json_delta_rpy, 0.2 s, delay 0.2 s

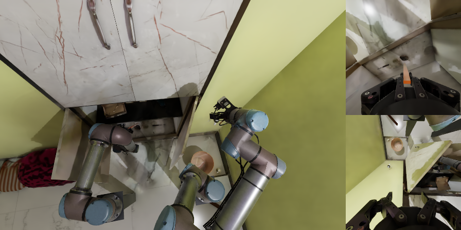R 380 -366 613, 49 1 -87, -2 100 0, 87. L 654 223 -242, 46 -21 -86, 44 90 1, 20. Camera 75 6 1399, 38 -14 -92, -16 -98 9

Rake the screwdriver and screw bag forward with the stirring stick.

{"left": {"position": {"x": 0.4, "y": -9.4, "z": -3.1}, "rotation": {"roll": 1.3, "pitch": 0.3, "yaw": 0.5}, "grip": 0.00}}
